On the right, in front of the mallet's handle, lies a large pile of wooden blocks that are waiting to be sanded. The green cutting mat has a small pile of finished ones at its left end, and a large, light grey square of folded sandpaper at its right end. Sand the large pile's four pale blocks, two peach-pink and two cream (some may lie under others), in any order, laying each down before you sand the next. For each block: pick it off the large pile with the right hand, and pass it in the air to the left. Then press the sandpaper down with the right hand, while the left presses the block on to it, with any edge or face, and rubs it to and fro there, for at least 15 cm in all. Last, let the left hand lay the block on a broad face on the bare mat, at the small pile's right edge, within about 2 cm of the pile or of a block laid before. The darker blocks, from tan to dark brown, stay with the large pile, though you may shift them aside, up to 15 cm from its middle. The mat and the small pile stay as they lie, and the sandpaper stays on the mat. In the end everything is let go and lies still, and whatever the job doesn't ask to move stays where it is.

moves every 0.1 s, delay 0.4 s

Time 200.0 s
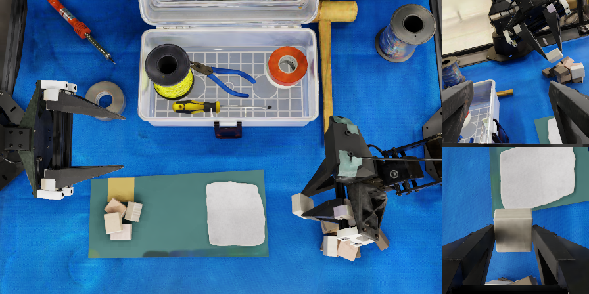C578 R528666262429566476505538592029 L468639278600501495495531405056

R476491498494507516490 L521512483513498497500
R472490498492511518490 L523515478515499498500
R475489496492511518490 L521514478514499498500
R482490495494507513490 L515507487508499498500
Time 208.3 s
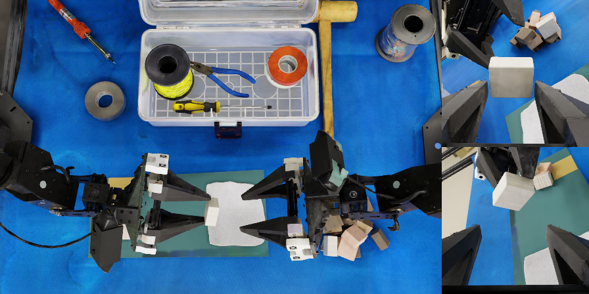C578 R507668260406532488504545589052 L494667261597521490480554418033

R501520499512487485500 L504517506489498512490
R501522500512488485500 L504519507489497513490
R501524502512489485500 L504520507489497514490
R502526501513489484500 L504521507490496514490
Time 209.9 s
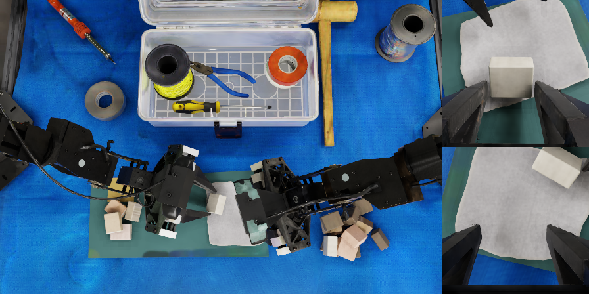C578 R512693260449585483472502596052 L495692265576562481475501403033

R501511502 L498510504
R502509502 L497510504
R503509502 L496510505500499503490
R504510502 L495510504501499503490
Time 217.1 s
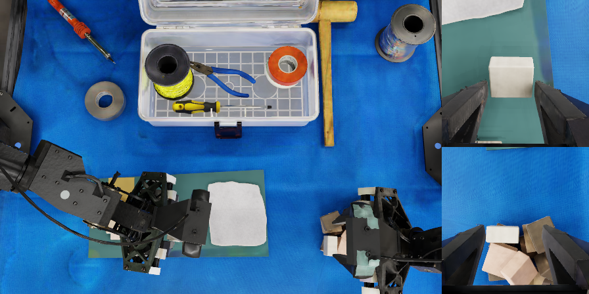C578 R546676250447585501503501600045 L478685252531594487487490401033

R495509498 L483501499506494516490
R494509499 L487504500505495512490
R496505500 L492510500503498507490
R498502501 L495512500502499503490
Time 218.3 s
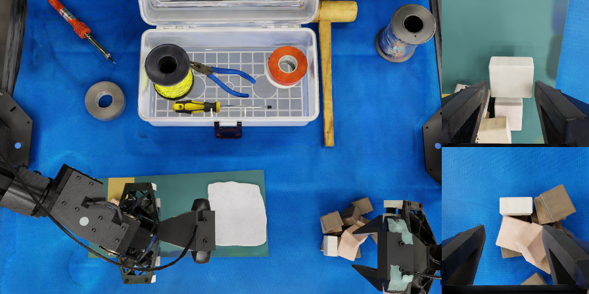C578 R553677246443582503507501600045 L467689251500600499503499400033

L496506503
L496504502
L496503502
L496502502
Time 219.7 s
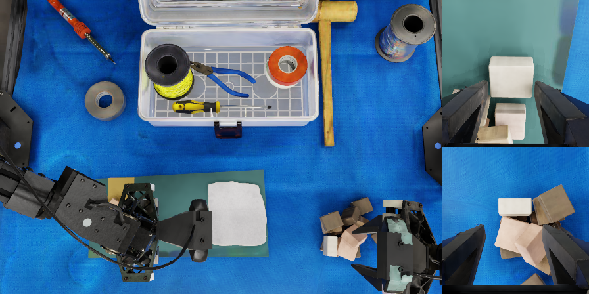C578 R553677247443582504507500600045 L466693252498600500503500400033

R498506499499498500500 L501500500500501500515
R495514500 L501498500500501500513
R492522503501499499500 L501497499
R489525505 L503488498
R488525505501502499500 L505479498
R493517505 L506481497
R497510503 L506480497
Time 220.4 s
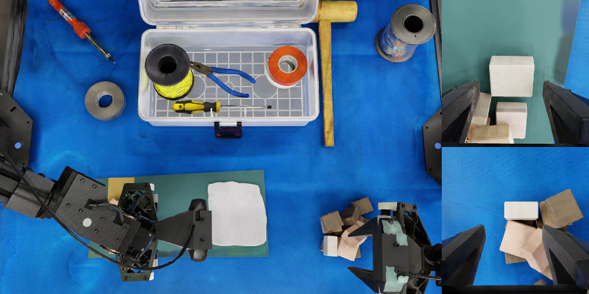C578 R551679245443582501505502600045 L465693252498600501503501400047

R499506503 L506480497
R499505503 L506479497
R499504503 L506482498
R499504503 L506484498
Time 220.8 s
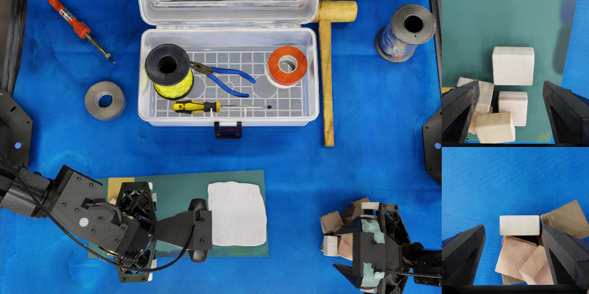C578 R547686246443582502506502600045 L465689252496600501502501400047

R499504503 L506486498
R500503502 L505486497
R500502502 L505486497
R501501502 L506486498
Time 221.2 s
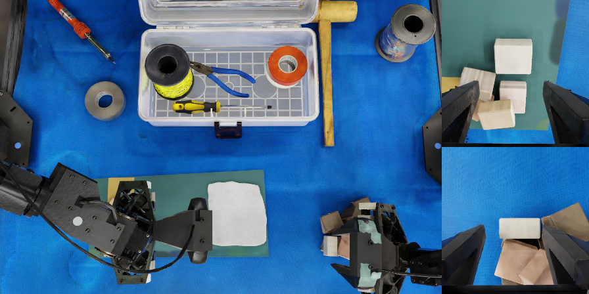C578 R547687246443582502506501600045 L465684252496600501502502400047

R501501502 L506488498
R501501502 L505492498
R501501502 L505494498
R501501502 L505494498
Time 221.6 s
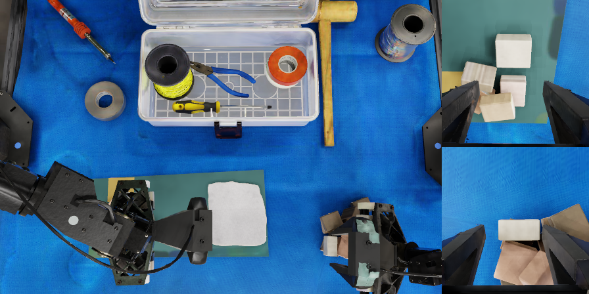C578 R546688246443582502506501600045 L465681252496600501502502400047

R501501502 L505494498
R501501501 L505494498
L504496498
L503497499
L502498499
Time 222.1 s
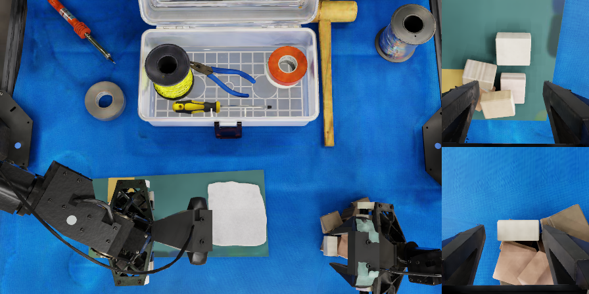C578 R546688247443582503506501600045 L465680252497600501502501400047

hold
hold
hold
hold
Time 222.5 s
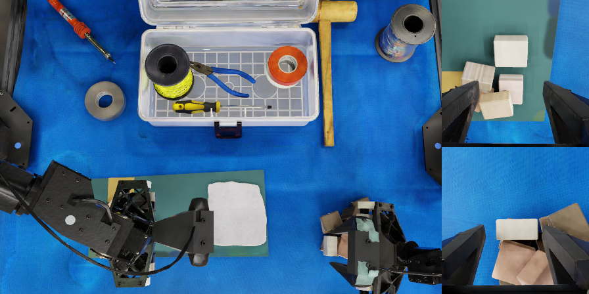C578 R547688247443582503506501600045 L466679251498600501502501400047

R500500500500500500460
R500500500500500500460
R500500500500500500468
R500500500500500500468
R500500500500500500468
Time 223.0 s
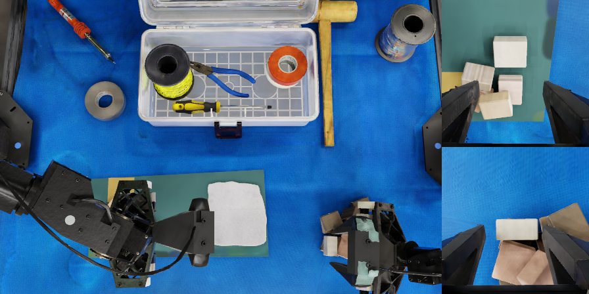C578 R547688247443582503506501600039 L467679251498600500502501400047

R499498499 L501499500499501498500
R498495499 L502499501498503497500
R498488498 L504496503497507492500
R496480498 L505496505496510489500
R493471498497501502490 L508493507495511486500
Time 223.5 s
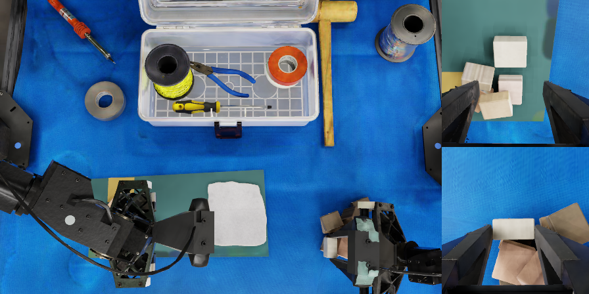C578 R547688247443582503506501600033 L467679251499600500501500400047

R491465498495502503490 L510492509496511486505
R483464502488504505490 L510492509497511485509
R475464504482505507490 L510493509497511485507
R467468508478505508490 L510494508498510485500
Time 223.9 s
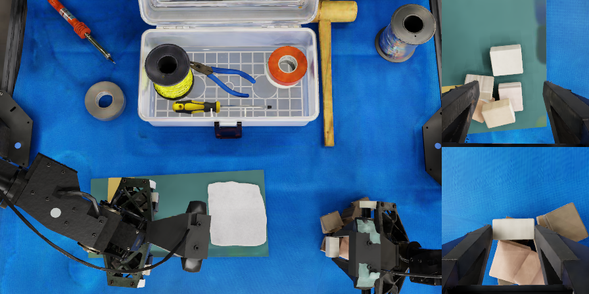C578 R547685247444583504506499600033 L469676251510599495490496401047

R463472509477504509490 L509495508499509486500
R461475510477503510490 L509494508500508486500
R461477510477503510490 L509494508500509486500
R472482507484503508490 L506498506500506491500
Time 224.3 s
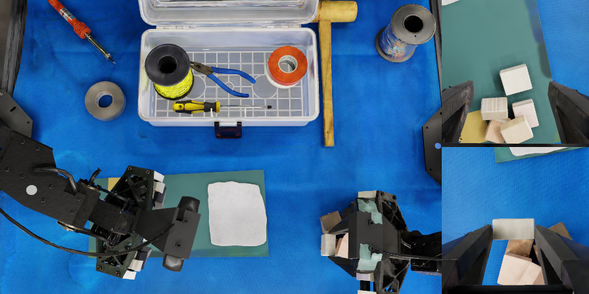C578 R540674249440580493510516598033 L474671253529595487472495404055

R471483508485505509490 L506498507501505491500
R467483507486505511490 L507498507502506489500
R469484508488506510490 L506499507502506490500
R466481511488507511490 L507497506502506489500
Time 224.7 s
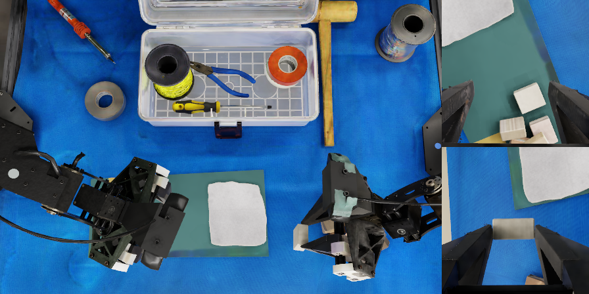C578 R528668253433570477511540591033 L477668255543588482461501408055

R462478510489507513490 L508497507502506488500
R467480509491505512490 L506498506502505489500
R466479510490503513490 L508497508503505488500
R462478511487502515490 L509496508504507486500
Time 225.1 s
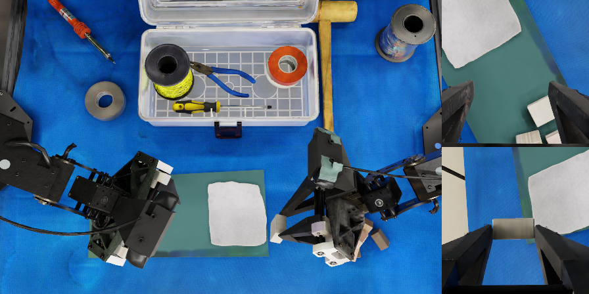C578 R520665255425560473512553584033 L479665256553582480454508412055

R466479510489500514490 L511494509505507483500
R473481507491499512490 L511494509506507482500
R484486502495498508490 L511493508507507482500
R490489499497499506490 L510494508507506482500
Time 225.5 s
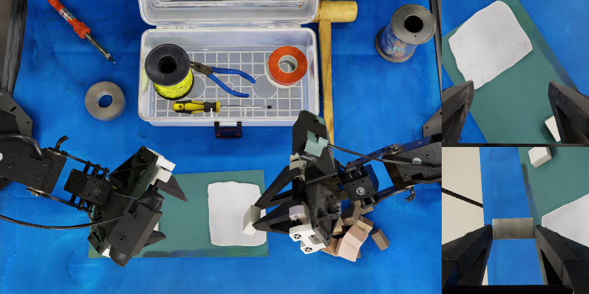C578 R510661258417548472510564577033 L482662257563574477449518416055

R494490499499499504490 L510494509507506482500
R495490499499500503490 L511493509508506482500
R495490500499500503490 L511495508507508482500
R495491500499500503490 L511498507506510483500
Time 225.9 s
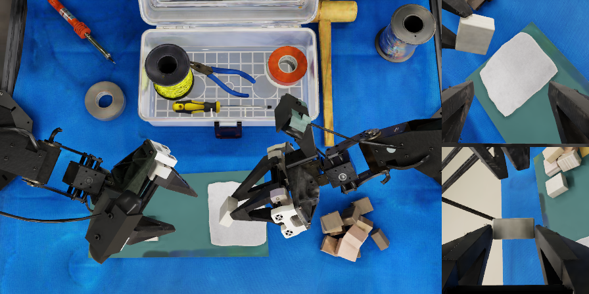C578 R502658261413537468504571570033 L486658259576560475447537424055

R496493500 L513504503504509487500
R498496500 L513510499503507492500
R499497501 L510512498501505497500
L510511498
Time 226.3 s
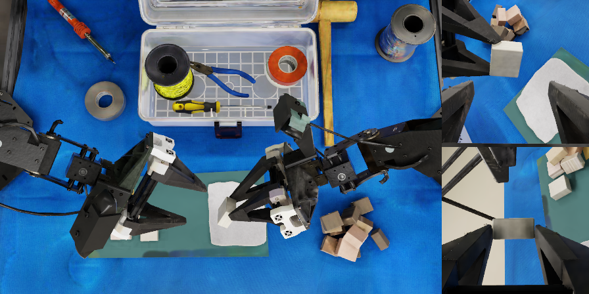C578 R502657260412535467502571570033 L491652261587539470452558434055

L511509499
L510508499
L510508498
L509508498
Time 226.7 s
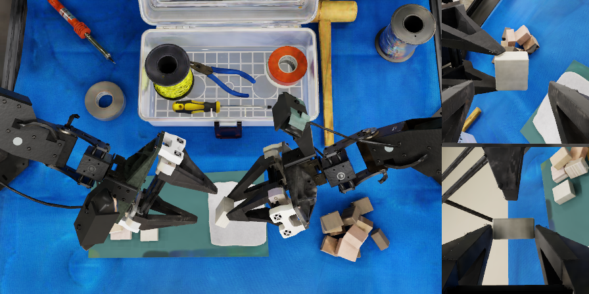C578 R501656261412534467501572570033 L494654260588533465452564440055

L508508498
L508507498
L506506498
L503505499
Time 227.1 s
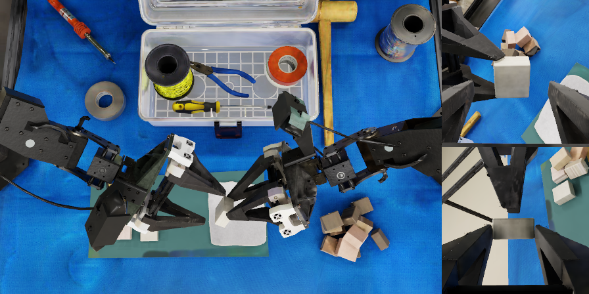C578 R501656261412534467501572570033 L497655260588533465452564440055

L502505499
L502505499
L502505499
L501506499
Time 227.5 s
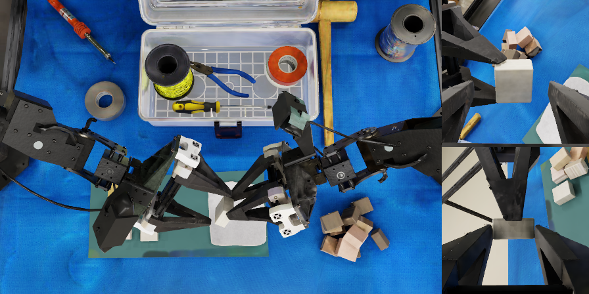C578 R501656261412534467501572570033 L499655260588533465452564440055

L501503499
hold
hold
hold
hold
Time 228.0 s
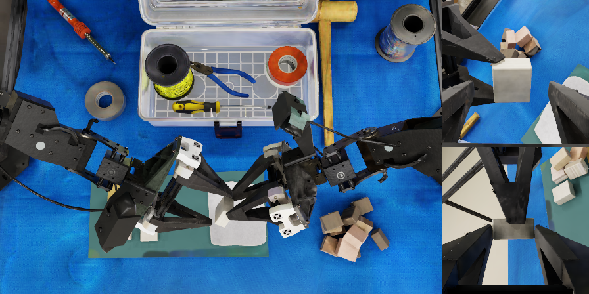C578 R501656261412534467501572570033 L499656260588533465452563439055

hold
L500500500500499500460
L500500500500499500460
L500500500500500500460
L500501500500500500472
L500501501500500500472
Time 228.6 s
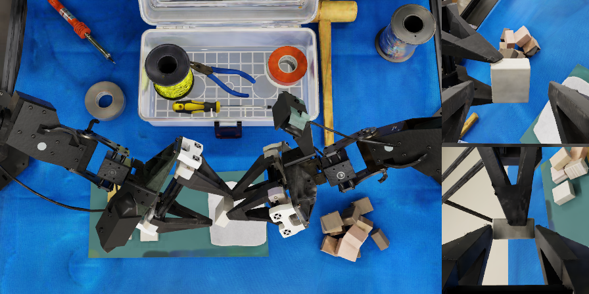C578 R501656261412534467501572570033 L499656260588533465452563439049

L500501500500500500472
R500500500500500500521
R500501500500500500521
R500500500500500500518
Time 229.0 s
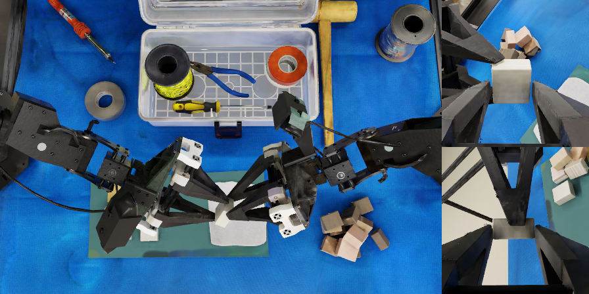C578 R501656261412534467501572570033 L499656260588533465452563439029

hold
hold
hold
hold
R502500501 L497499501
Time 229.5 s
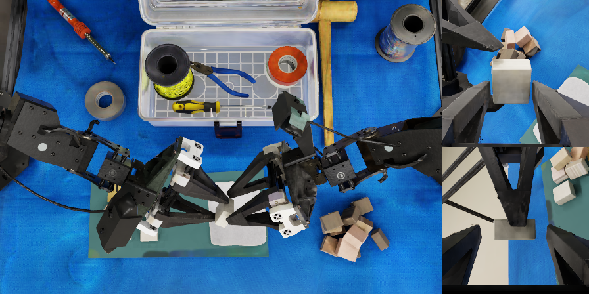C578 R501656261412534467501572570052 L499656259588533465452563439029

R504499501 L495499502
R509499504501501499500 L490498504500500501490
R515500505503501498500 L486497505499499502490
R516509505508499495500 L487502504495497505490
R514516503513498494500 L490509503492495508490
R512525501518497492500 L495517499490494510490
R510531498520496490500 L498523496489493512490
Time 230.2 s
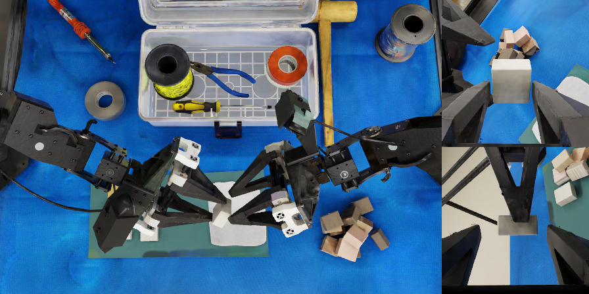C578 R502655261412533467501571570052 L498656260587534465452563439029

R510535494520494489500 L500528494489493513490
R508536493520494488500 L501528494489493513490
R507536494519492488500 L503526493489492512490
R507535494518491488500 L504525493490492511490
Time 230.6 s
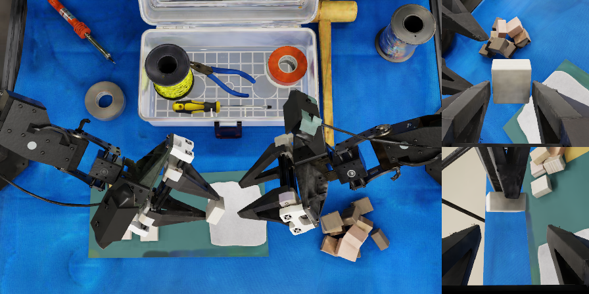C578 R506659264414544473504558581052 L496659260586538467450552430029

R506535494517489488500 L504524493490491511490
R507535493519488489500 L504524493489491511490
R505524495511490491500 L503515496493494507490
R505523495509490490500 L503515496494494507490
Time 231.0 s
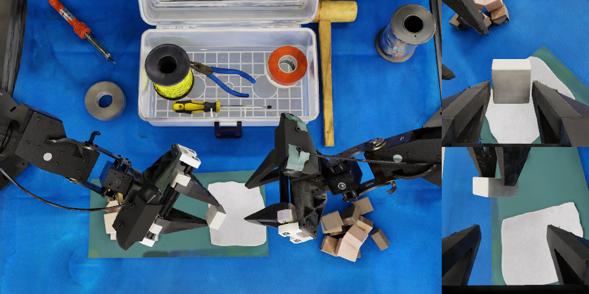C578 R509669264423560479503537593052 L496669258583547469451534420029

R505527495509489488500 L503518495492493508490
R506531495509489486500 L503521494490491510490
R507531495510489486500 L503521494491491510490
R506526496508491489500 L503517495493492508490
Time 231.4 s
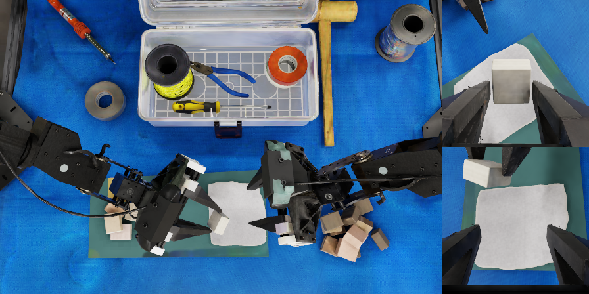C578 R511678263432571483492516598052 L497677256580553471455520413029

R504522498507492491500 L502514496495494506490
R503519498504495495500 L502512497497497503490
R502517498502498497500 L501511499
R502515498 L501509499
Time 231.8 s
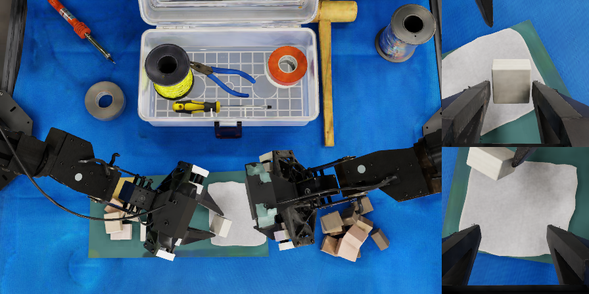C578 R512687262445582483479506598052 L498684255576560474464505407029

R502511498 L501504499
R503511498 L500503500
R504512498 L499504500
R505513498 L499505500
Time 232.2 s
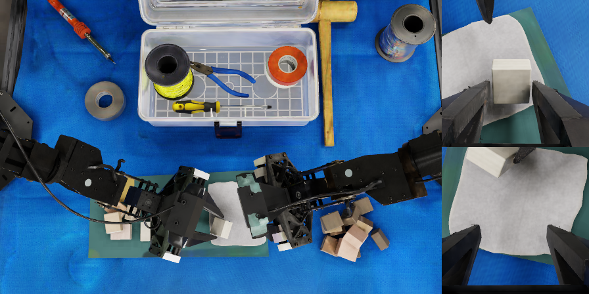C578 R513692262450585485474502596052 L498689254574562475467501405029

R506513498 L498506500
R507512498 L497506501
R507511498 L495507501
R508510498 L495507501
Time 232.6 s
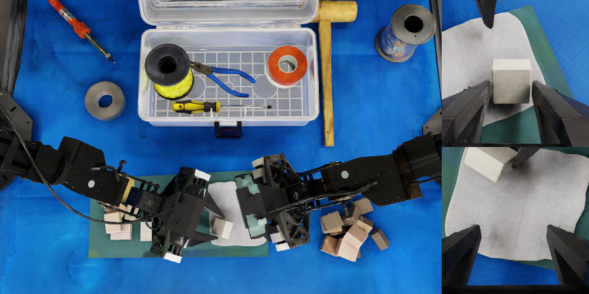C578 R512694262449585485474502596052 L499691254575561475467501405029

R507509498 L495506501
R507508498 L494507501
R507508498 L494507501
R507508498 L494506501
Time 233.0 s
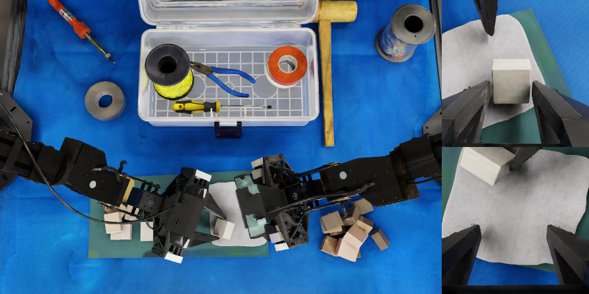C578 R512695262449585485474502597052 L499691253576560474467501405029

R507507498 L494506501
R506506498 L495506501
R505505499 L496505501
R505505498 L496505501
R505505499 L496504509501498502490
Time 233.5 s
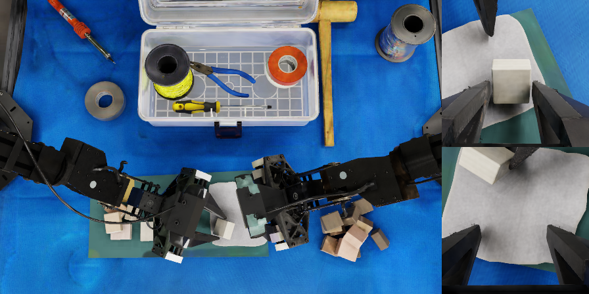C578 R512695262449585485474502597052 L499691253576560474467501405029

R505506499 L496503518501496502490
R505506499 L495503530501493502490
R504505498 L496503541501491502490
R505505498 L498503544501490502490
R505505498 L499504542501491502490
R504505499 L498504520501496501490
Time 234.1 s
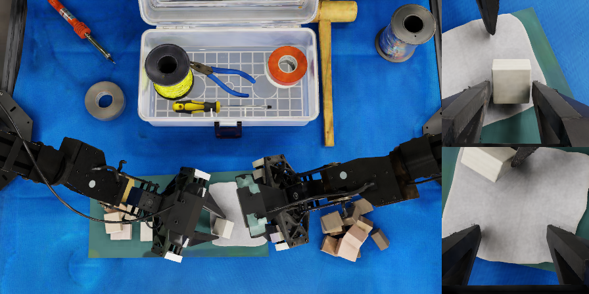C578 R512696262449585485475502597052 L499691254576560475469500405029

R504505499 L497504500500500502490
R504505499 L497504480500505502490
R504505499 L498504467501508501490
R504505499 L497504468501508501490
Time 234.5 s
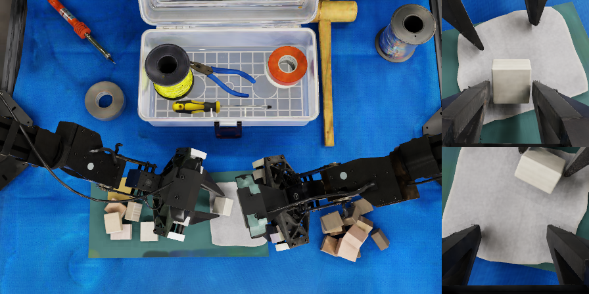C578 R512696262449585484474502597052 L499691264578560481476500403029

R504505499 L495504466501509501490
R504505500 L496504469501508501490
R504505500 L496504485501504502490
R505505500 L495504502501500502490
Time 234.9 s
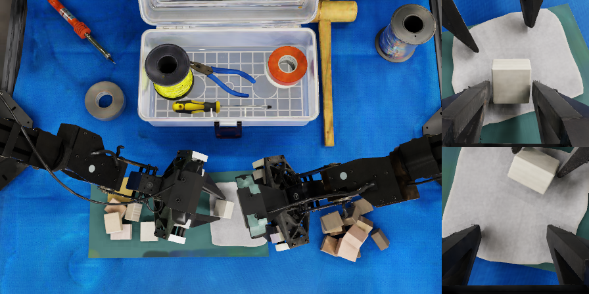C578 R512696262449584484474502597052 L499691259577560478473500404029

R504505500 L496504522501496502490
R504505500 L497503536501493501490
R504505500 L498503534501493501490
R504505500 L498504537501492502490
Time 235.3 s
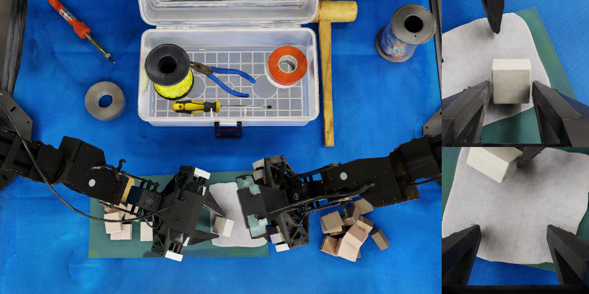C578 R512696262449584484474502597052 L499691254576560475469500405029

R504505500 L498503536500491501490
R504505500 L498504520500495501490
R504504500 L498504501500500502490
R504504500 L498504481501505502490
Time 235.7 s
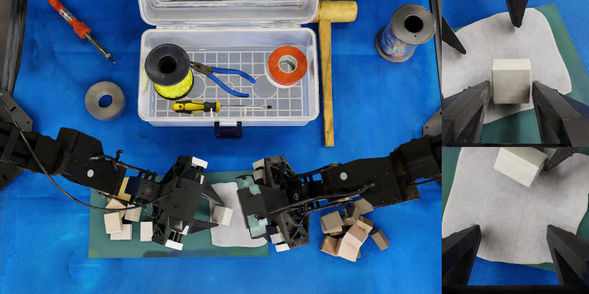C578 R512696262449585484474502597052 L498691261577560479473500404029

R504504500 L498504467501508502490
R504504500 L498503468501508501490
R503504500 L496504467501509501490
R504505500 L496504469501508501490
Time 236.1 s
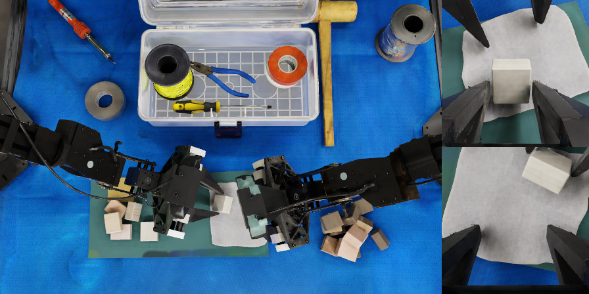C578 R512696262449585484474502597052 L498691264577560481476500403029

R503504500 L496504485501504501490
R503504501 L495504502501500502490
R503504501 L496504522501496502490
R503504501 L497503536501493501490
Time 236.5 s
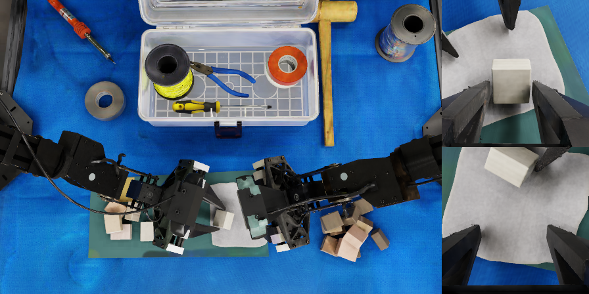C578 R512696262449585484474502597052 L499691257576560476470500404029

R503504501 L497503535501493501490
R503504501 L499504537501492501490
R503505501 L498504536501491502490
R503504501 L498502529501493502490
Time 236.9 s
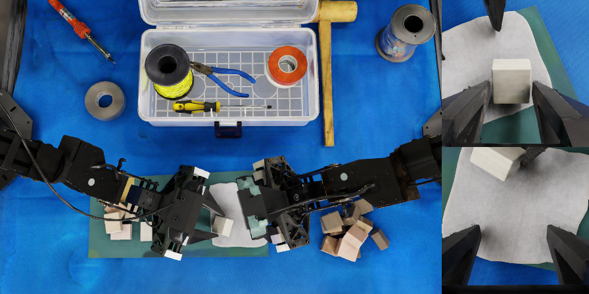C578 R512696262449585484474502597052 L498691256576560475469500405029

R503504501 L498500521501495502490
R502499501 L497492514501497502490
R500495500 L496484511501498502490
R506483500500498497500 L494477508500498506490
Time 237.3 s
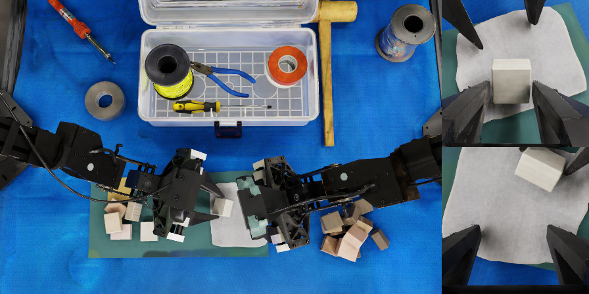C578 R512696262449585484474502597052 L499691265578560481477500403029

R511472499500496497500 L493471504499497509490
R519466498498493498495 L492474502499497511490
R525464498497491498495 L493479500499497512490
R529467498496491497500 L492483499499497512490
